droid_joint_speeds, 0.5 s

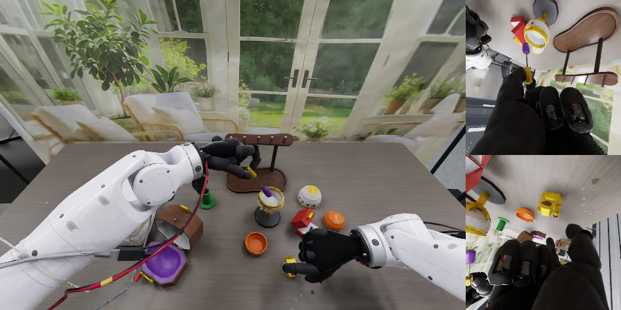R joints -52 -35 16 -73 -93 -40 -63, 335 -162 81, -26 40 -88, -29 -90 -32, 42, tips -26 -125 208, -12 -171 203, -10 -118 108, 4 -115 107, 15 -113 96. L joints 56 -64 -46 -84 32 -14 -15, 509 -54 242, -25 -77 -58, 91 -40 14, 9, tips -6 147 194, 0 151 178, -8 128 111, 4 125 96, 20 119 86. Camera 167 -8 616, 73 1 -68, 2 -100 0

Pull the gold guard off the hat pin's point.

[-0.25, 0.12, 0.14, -0.01, 0.64, -0.01, 0.12, 0.59, 0.000, 0.000, 0.000, 0.000, 0.000, 0.000, 0.000, 0.000, 0.000, 0.000, 0.000, 0.000, 0.000, 0.000, 0.000, 0.00, 0.00, 0.00, 0.00, 0.00, 0.00, 0.00, 1.00, 0.000, 0.000, 0.000, 0.000, 0.000, 0.000, 0.000, 0.000, 0.000, 0.000, 0.000, 0.000, 0.000, 0.000, 0.000]
